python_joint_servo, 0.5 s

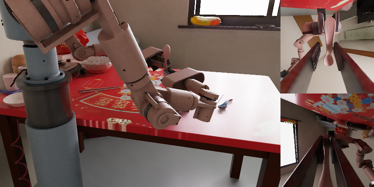R joints -61 96 97 -43 81 82 58, 534 22 147, 13 99 -4, -97 12 -23, 15. L joints -119 -102 87 -65 -79 83 -77, 518 30 191, 7 -100 2, 95 7 29, 29. Camera -105 -867 493, 45 81 -38, 87 -49 0
right.servo_j([-1.067, 1.674, 1.689, -0.750, 1.413, 1.439, 1.017])
right.gripper.move(0.015)
left.servo_j([-2.078, -1.781, 1.523, -1.126, -1.381, 1.446, -1.341])
left.gripper.move(0.029)

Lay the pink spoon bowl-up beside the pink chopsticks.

right.servo_j([-1.066, 1.674, 1.691, -0.746, 1.412, 1.438, 1.011])
right.gripper.move(0.000)
left.servo_j([-2.080, -1.780, 1.522, -1.122, -1.385, 1.444, -1.332])
left.gripper.move(0.000)
